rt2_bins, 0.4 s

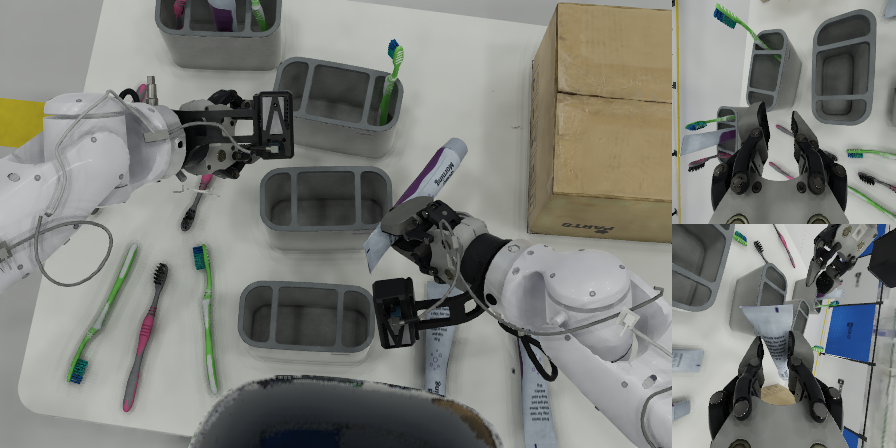R 449 -40 192, 43 73 -53, 58 23 78, 30. L 551 119 171, 40 -60 -69, -90 -13 -41, 29. Camera 143 -5 1283, 27 3 -96, 11 -99 0

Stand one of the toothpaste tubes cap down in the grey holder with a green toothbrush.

0 133 143 154 200 163 78 255 116 158 117 192 128 57 186
